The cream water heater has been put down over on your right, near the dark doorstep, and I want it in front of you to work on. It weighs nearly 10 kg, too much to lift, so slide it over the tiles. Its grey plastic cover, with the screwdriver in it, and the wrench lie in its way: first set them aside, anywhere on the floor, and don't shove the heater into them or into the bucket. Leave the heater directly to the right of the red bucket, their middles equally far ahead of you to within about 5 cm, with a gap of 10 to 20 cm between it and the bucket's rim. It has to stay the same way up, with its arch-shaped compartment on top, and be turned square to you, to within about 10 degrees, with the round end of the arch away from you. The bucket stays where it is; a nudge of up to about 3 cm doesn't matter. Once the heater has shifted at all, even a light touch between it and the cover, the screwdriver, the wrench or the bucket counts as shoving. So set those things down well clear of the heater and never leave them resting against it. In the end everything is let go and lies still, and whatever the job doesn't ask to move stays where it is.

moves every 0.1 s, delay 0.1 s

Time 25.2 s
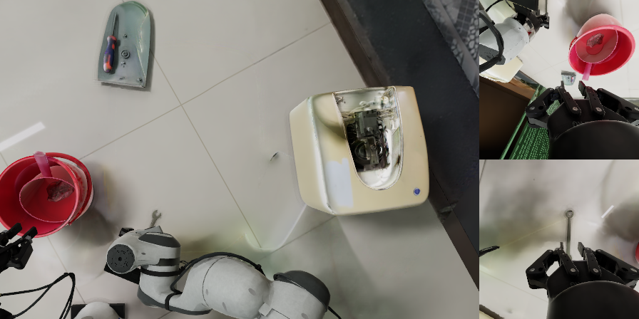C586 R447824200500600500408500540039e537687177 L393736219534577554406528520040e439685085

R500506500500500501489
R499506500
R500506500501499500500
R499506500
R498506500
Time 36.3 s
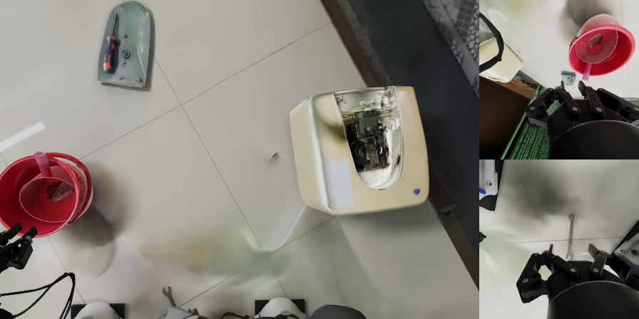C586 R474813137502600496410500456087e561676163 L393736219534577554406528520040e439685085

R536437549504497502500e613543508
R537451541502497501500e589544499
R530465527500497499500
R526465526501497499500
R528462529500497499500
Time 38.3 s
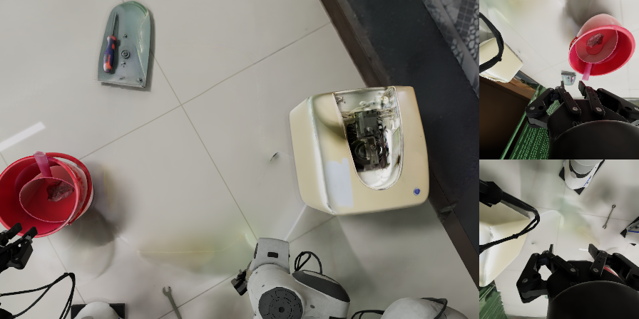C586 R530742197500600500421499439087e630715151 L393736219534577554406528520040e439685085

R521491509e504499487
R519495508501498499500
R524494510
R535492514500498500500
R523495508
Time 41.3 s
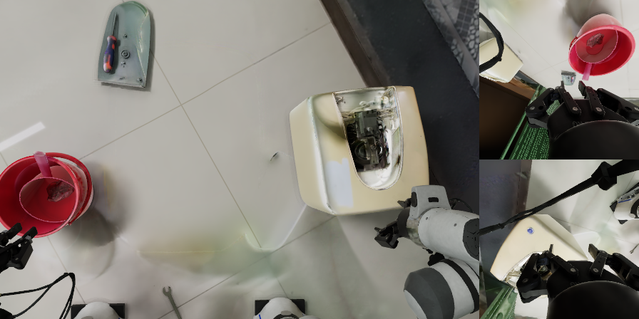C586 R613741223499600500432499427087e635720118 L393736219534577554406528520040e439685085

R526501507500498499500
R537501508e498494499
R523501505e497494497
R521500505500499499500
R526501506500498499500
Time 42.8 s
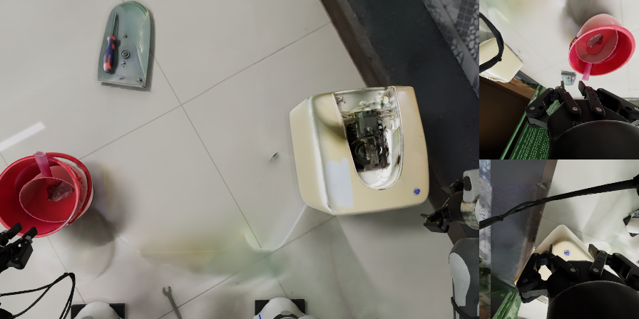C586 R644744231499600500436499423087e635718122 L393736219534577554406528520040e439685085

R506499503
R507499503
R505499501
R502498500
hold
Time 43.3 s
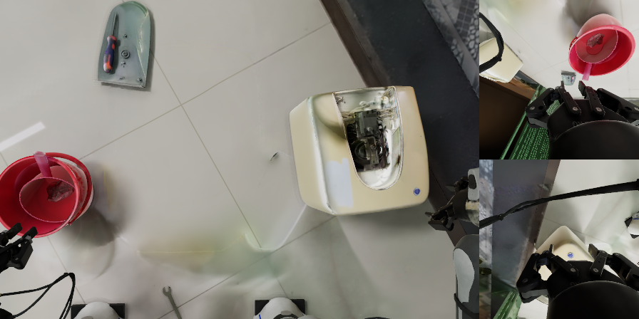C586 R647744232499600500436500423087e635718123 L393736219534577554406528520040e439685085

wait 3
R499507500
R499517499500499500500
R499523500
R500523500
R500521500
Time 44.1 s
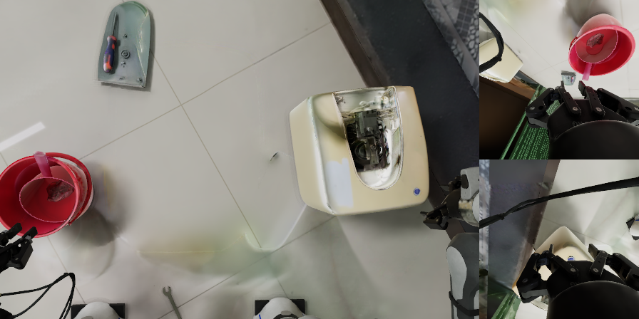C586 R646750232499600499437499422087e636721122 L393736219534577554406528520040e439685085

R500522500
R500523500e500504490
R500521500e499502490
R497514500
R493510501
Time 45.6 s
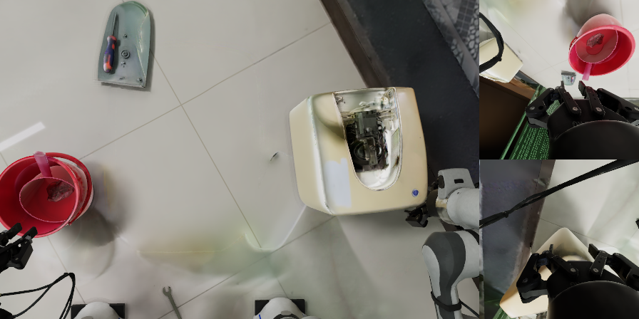C586 R643763231502600499435501424087e636723116 L393736219534577554406528520040e439685085

R476500498501501503500
R474501497500501503500
R473501496500501503500
R468502496500503503500
R468502494500502502500
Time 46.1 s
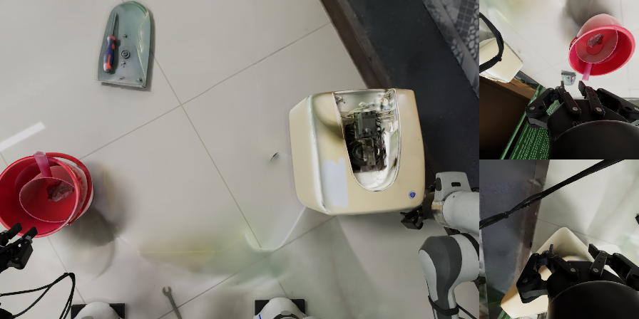C586 R640764229503600500432501427087e635723114 L393736219534577554406528520040e439685085

R472501497501501504500e498497494
R470502499501503504500
R470503496501502502500
R471503497500501503500
R473503500501501504500
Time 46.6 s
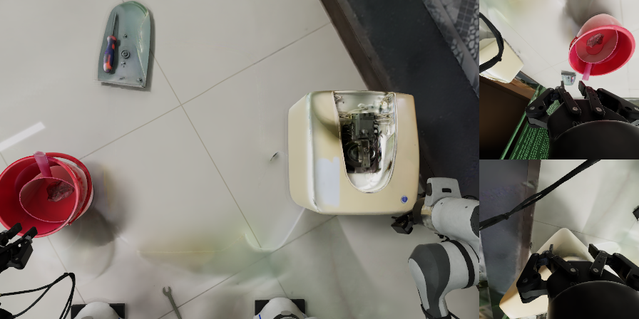C586 R635764226503600499427502431087e634722110 L393736219534577554406528520040e439685085

R470504498501502504500
R470502498501501504500
R468499499501503504500
R466500497501502503500e497496495
R469499500501501503500e497495497
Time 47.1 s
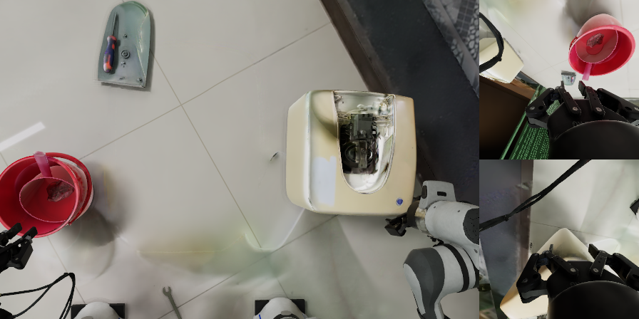C586 R631764224503600499424502436087e634722108 L393736219534577554406528520040e439685085

R467499499501502503500
R463498500501502504500
R464498498501502502500e497494497
R465499502502502504500e497494497
R465501499
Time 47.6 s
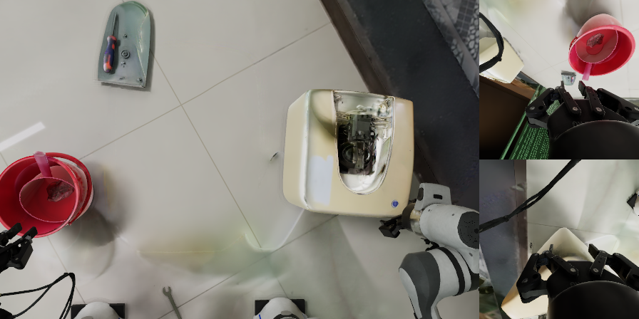C586 R626764222502600499420501440087e633721107 L393736219534577554406528520040e439685085

R469501502502501503500
R466503501501502503500e499498499
R469501502501501504500
R466502502501502504500
R469500503502501504500
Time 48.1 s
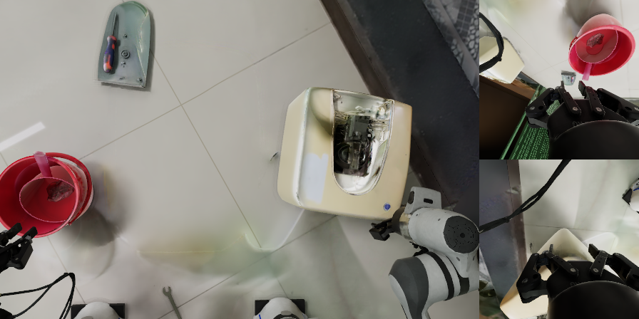C586 R621764220503600498417502444087e632719105 L393736219534577554406528520040e439685085

R466500505502503504500
R464499503502503503500
R463498502502503501500
R453498504503504504500e498494500
R459500499501503500500e496491500
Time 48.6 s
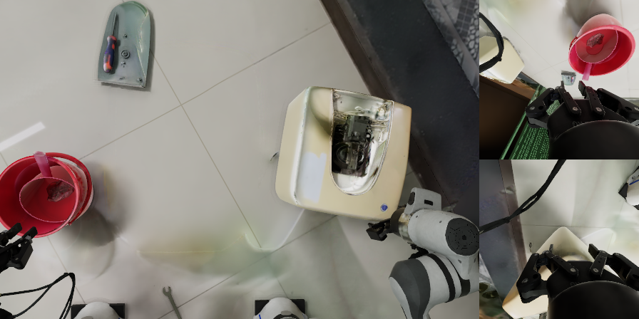C586 R619764219501600499414501449087e632719104 L393736219534577554406528520040e439685085

R457499503502503504500e497492500
R500500500500500500500
R500500500500500500500
R501500498499500497500
R509499498
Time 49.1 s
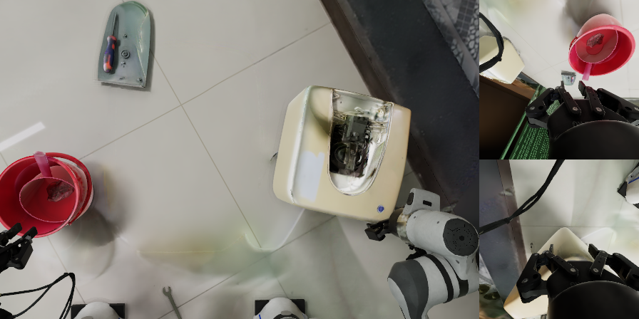C586 R619764219501600499413500450087e632720104 L393736219534577554406528520040e439685085

hold
R498501500
R499500501
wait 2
R496500501500499500500
R492501502501497501500
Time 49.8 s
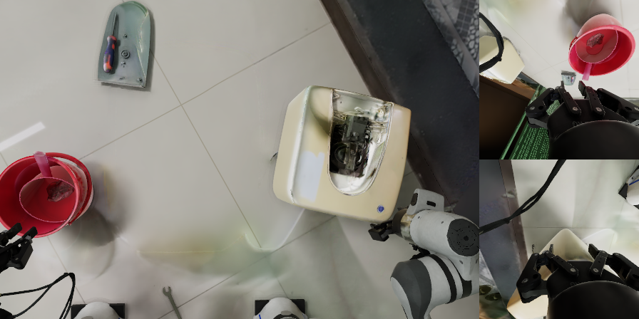C586 R620763219501600499413500450087e632719104 L393736219534577554406528520040e439685085

R490500502501497501500
R491501501501497501500
R492501501
R491502501
R489500502
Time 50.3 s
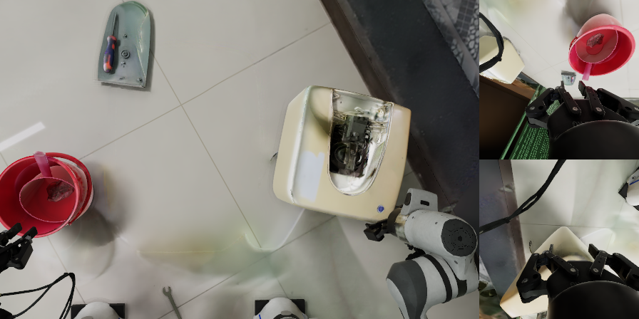C586 R617764220500600500415500447087e632720104 L393736219534577554406528520040e439685085

R485499503
R482498503500500502500
R478499502
R476497502501500502500
R476498503501501502500
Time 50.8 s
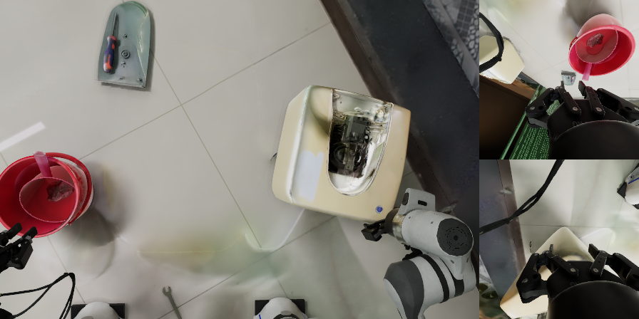C586 R616764219501600499414500449087e632720104 L393736219534577554406528520040e439685085

R476497504502501502500
R477498504502501502500
R475499504502502503500e497493500
R475500504502502503500e497492500
R475501505502501502500
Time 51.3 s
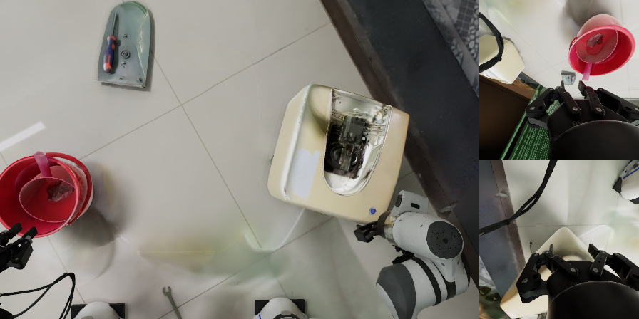C586 R611764218501600499411500454087e631719103 L393736219534577554406528520040e439685085

R471500504502502502500e498493502
R469498503501502502500e496489502
R469494504501502504500e496487503
R467496503501501503500
R456496505502502504500e496487504
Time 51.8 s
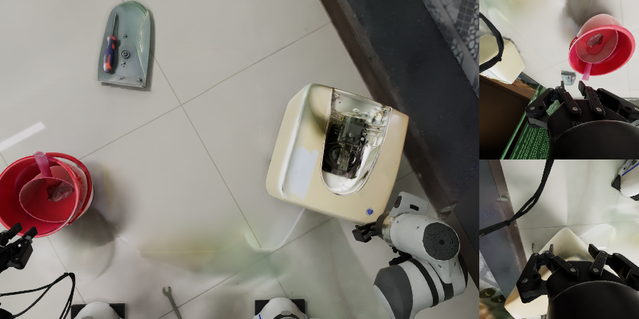C586 R610764217501600499409501458087e631719103 L393736219534577554406528520040e439685085

R461495503501502501500e492479504
R443493505502504502500e492476505
R500500500500500500500
R500500500500500500500
R501499498499500495500
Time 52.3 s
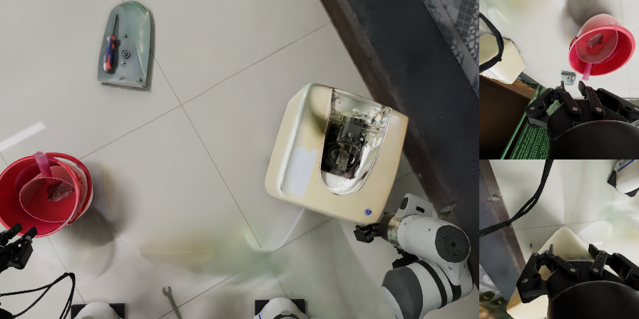C586 R610765217497600500408497461087e632722102 L393736219534577554406528520040e439685085

R513501497
R507501499
R503501499
hold
hold
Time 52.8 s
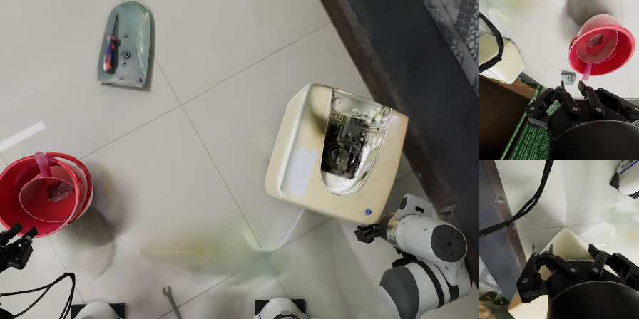C586 R612765216499600499408499461087e632721102 L393736219534577554406528520040e439685085

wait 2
R498499501500499500500
R494499501500497500500
R491499502501496501500
R491499502501496501500
R492500502
R492502502
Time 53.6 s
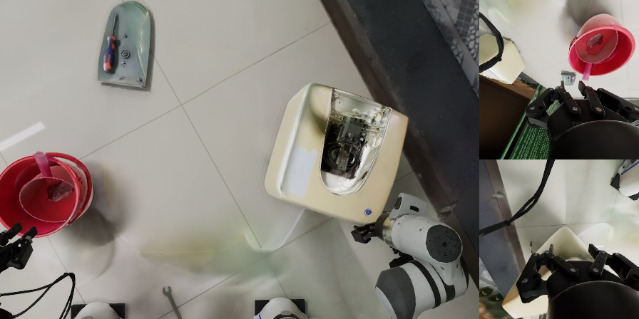C586 R609764217499600500410499456087e632721103 L393736219534577554406528520040e439685085

R491503503
R491503503
R488502503
R484500503500501501500
R481498503
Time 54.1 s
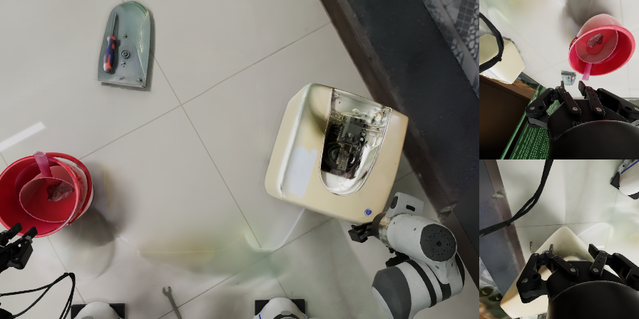C586 R608765217501600500410501457087e632721103 L393736219534577554406528520040e439685085

R478499502500501502500
R476500503501501503500e498494502
R476501504501501503500
R475501504502502503500
R474502504502502503500
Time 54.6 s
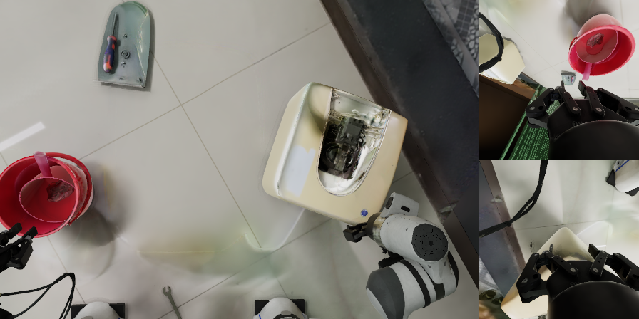C586 R605765216502600499407501462087e631718103 L393736219534577554406528520040e439685085

R473502504502501503500
R474503505501501503500
R474502506501501503500
R473500506501501504500
R472501507502501504500
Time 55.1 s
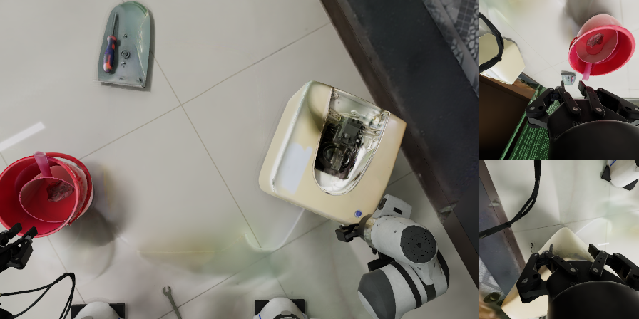C586 R600765216502600499405502467087e631717103 L393736219534577554406528520040e439685085

R473500507502501503500
R470498508502502503500e499493508
R468499507502502503500e499492508
R464500509502502504500e499491509
R462501508502502503500e499489510
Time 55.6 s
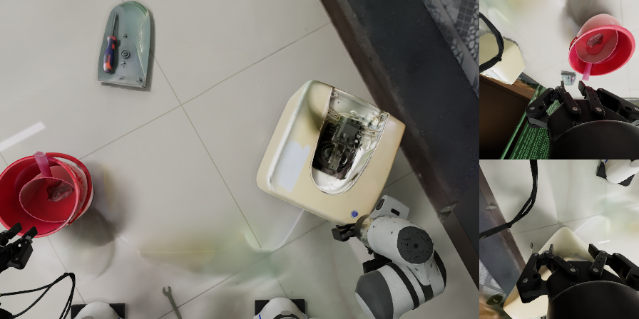C586 R597765215501600499404501472087e630716103 L393736219534577554406528520040e439685085

R461502508501502502500
R467499509502502505500e501495510
R465499509502502504500e500492510
R457497512503502505500e498489512
R500500500500500500500
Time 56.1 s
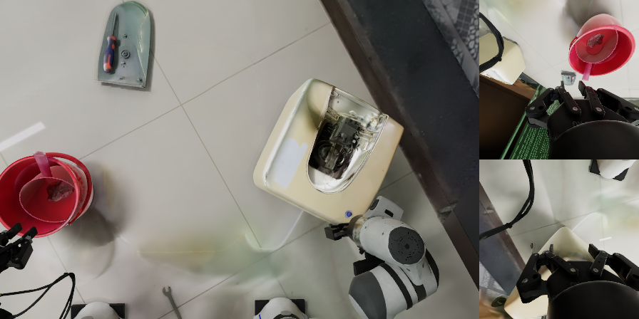C586 R595765215502600498403502477087e630715104 L393736219534577554406528520040e439685085

R500500500500500500500
R503501499499500497500
R509499497
hold
hold
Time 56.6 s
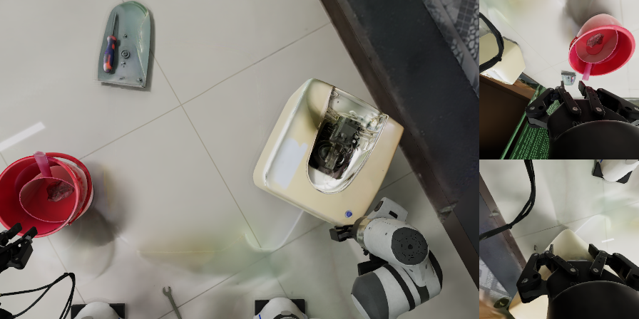C586 R597765214504600498403503478087e630715103 L393736219534577554406528520040e439685085

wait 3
R496498501500498502500
R493496502501496503500
R491495503501495503500
R492497502501495503500
R492499503501498502500
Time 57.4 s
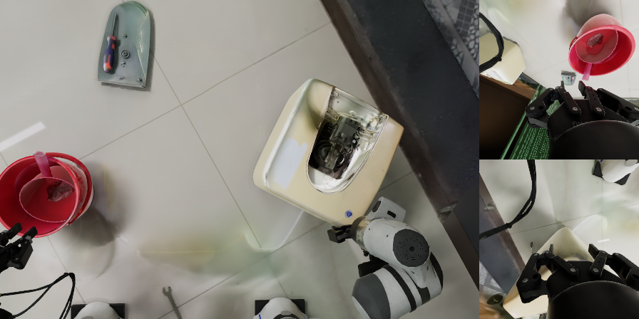C586 R594764215500600500404500472087e630716103 L393736219534577554406528520040e439685085

R493499503
R490500505
R487501506
R484500507
R481499508
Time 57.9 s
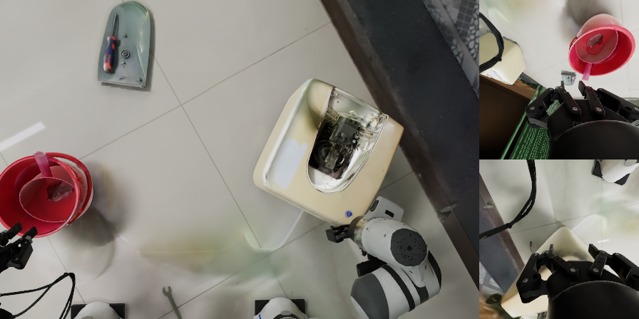C586 R593764215501600499404501472087e631716104 L393736219534577554406528520040e439685085

R478500508501500503500
R478501508501500503500
R476498509502502503500e499492508
R473499508501502503500e498491509
R475500508502501503500
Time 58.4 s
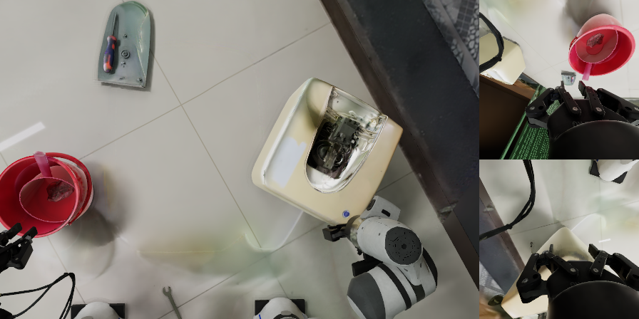C586 R591764215502600498403501475087e631715106 L393736219534577554406528520040e439685085

R478500509502501503500e500496507
R475501509502501503500e499493508
R475502509502501503500
R472503510502502504500e499493508
R471504509501501503500e497489509
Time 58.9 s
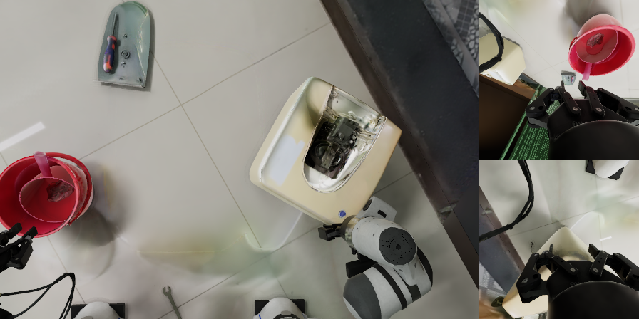C586 R588764215502600499402501479087e630714106 L393736219534577554406528520040e439685085

R474504509502500503500
R476501510503501504500e500495508
R474500510502501503500e498491509
R474498510502501504500
R479499510502501503500
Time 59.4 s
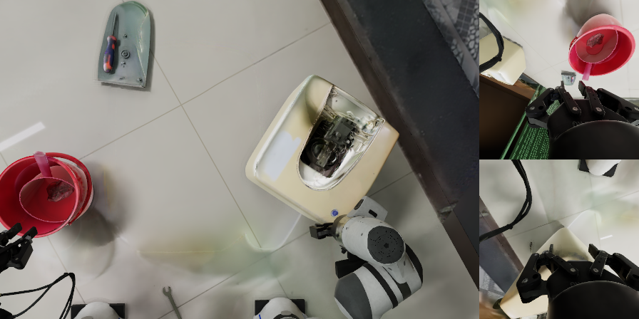C586 R583764215502600498402501482087e629711108 L393736219534577554406528520040e439685085

R477499511502502504500e500495510
R475499510502501503500
R477499510502501503500
R477500511503502503500e499495509
R475501511503501502500e498492511
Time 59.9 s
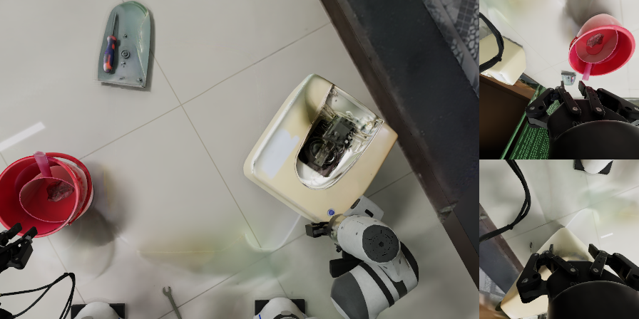C586 R580764216501600498401501487087e629710109 L393736219534577554406528520040e439685085

R477501511503501503500
R481500511502501503500
R479498512502503504500e499494511
R477497511502502503500
R477496511502501503500
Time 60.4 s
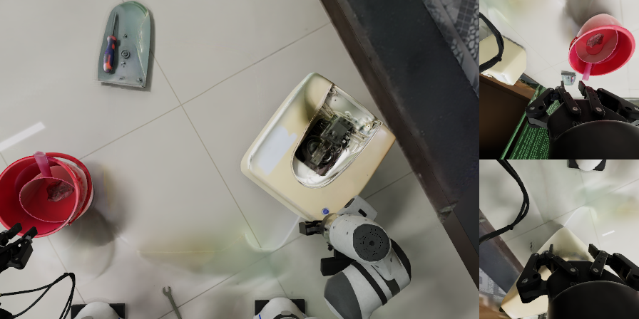C586 R575764216501600498400501491087e628708111 L393736219534577554406528520040e439685085

R481494511503501502500
R483493511503501502500
R483494512503501502500
R483495512503501502500
R484497512503501502500
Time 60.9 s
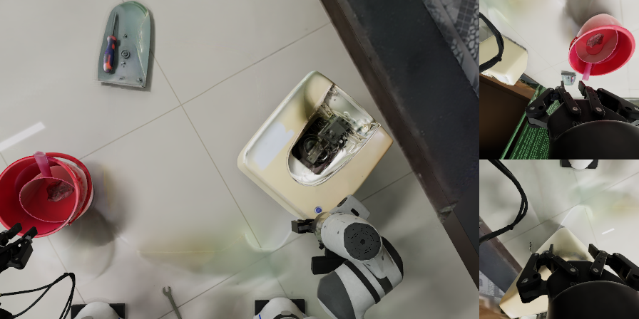C586 R570764217501600498400501495087e627705114 L393736219534577554406528520040e439685085

R484497512503501502500
R483498512503501502500
R482496513502501502500
R481494513502501502500
R482495513503501502500
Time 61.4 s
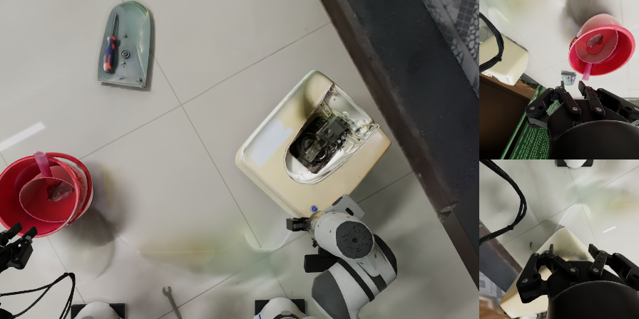C586 R567763218501600498400501499087e626703116 L393736219534577554406528520040e439685085

R484496513503502502500
R486497513503502502500
R485498513503501502500
R482499513503501503500
R482497514503501503500e496492510
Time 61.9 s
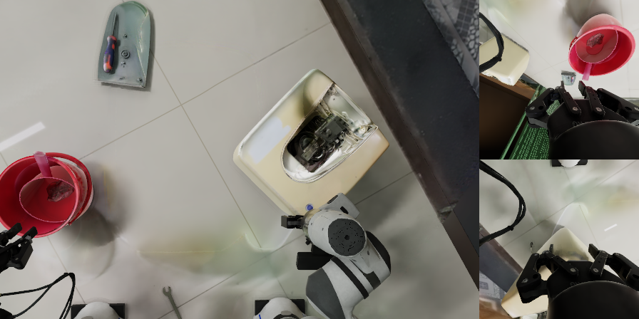C586 R564763219502600498400502503087e625701118 L393736219534577554406528520040e439685085

R479498515503501503500e495491511
R473498519504502504500e493487515
R475501515502502502500
R481498514503501503500
R486499512503501503500e498496509
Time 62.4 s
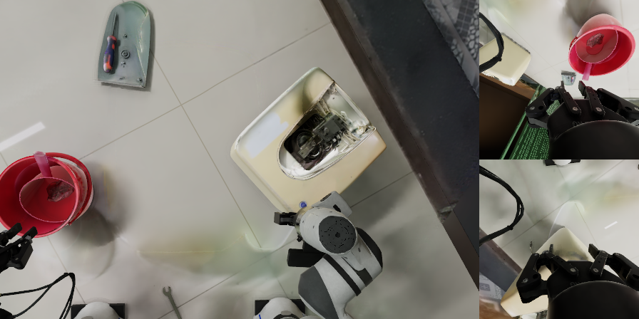C586 R559763220501600498400501507087e623698121 L393736219534577554406528520040e439685085

R484500513503502502500
R483501514502501502500
R482498514502501502500
R482498514503501503500
R480496516503503503500e495493513
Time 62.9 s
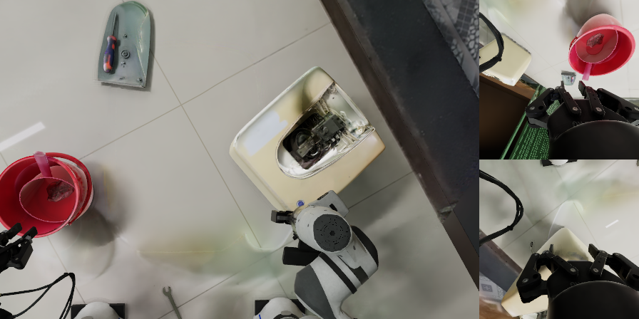C586 R557763221502600498401502510087e622696123 L393736219534577554406528520040e439685085

R478496516502502503500
R481495515503501503500
R488496514503501502500
R489497515503502502500e494493508
R486499515503502501500
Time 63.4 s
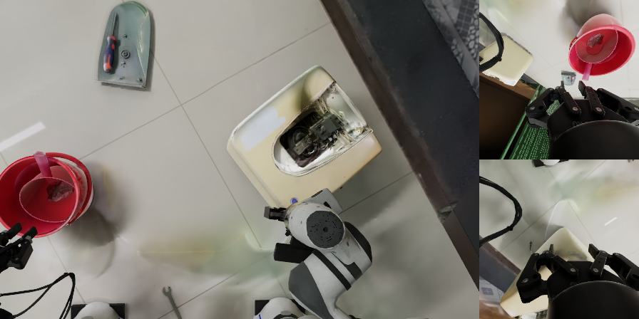C586 R553763223500600498401501515087e620694126 L393736219534577554406528520040e439685085

R485497516503502502500
R485497516503501502500
R487498515503501502500
R487497515503502501500
R487496515503502502500
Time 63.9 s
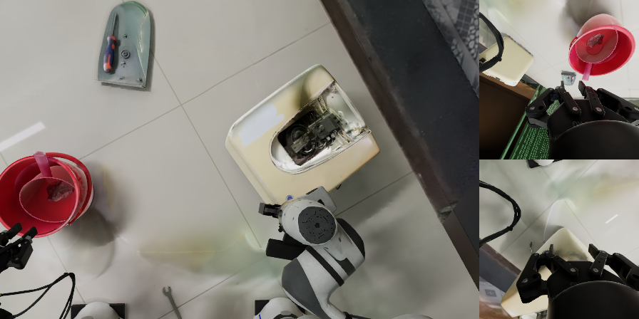C586 R549763225501600498402501519087e618691128 L393736219534577554406528520040e439685085

R486495516503501502500
R487496516503501502500
R488496516503502501500
R488496516503502502500
R488497516504501502500
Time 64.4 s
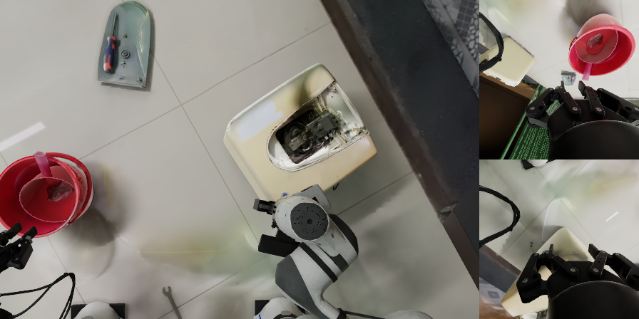C586 R546762226501600497403501523087e616689131 L393736219534577554406528520040e439685085

R488498516504501502500
R491497514503501501500
R490494515503501501500e493494508
R488496517503502501500
R489497516503501502500
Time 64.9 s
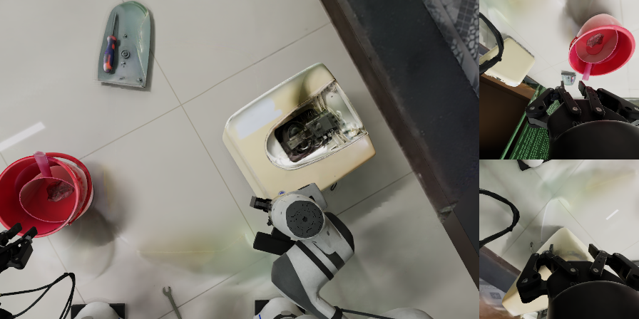C586 R543762228501600498404501526087e614688133 L393736219534577554406528520040e439685085

R491496515503501502500e494496507
R489497517503501502500
R489498518504501501500e492493508
R490499516503500501500
R493500515504499502500e494495503
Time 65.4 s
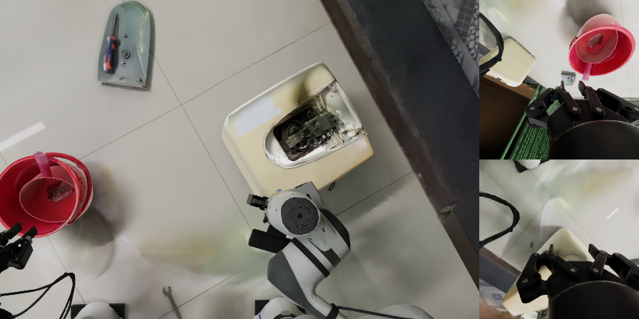C586 R541762228501600497404502529087e613687135 L393736219534577554406528520040e439685085

R494502515504499502500e494495503
R495501514504499502500
R500500500500500500500
R500500500500500500500
hold
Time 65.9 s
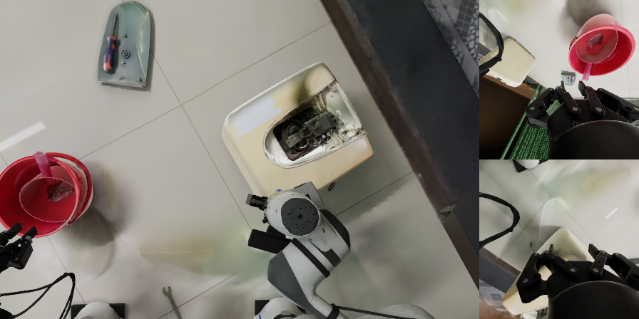C586 R541761229500600498404501529087e613687135 L393736219534577554406528520040e439685085

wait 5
R501501501
R501504502501500500500
R501507503502500500500
R501510504
R499506506
R497500509
R494497511
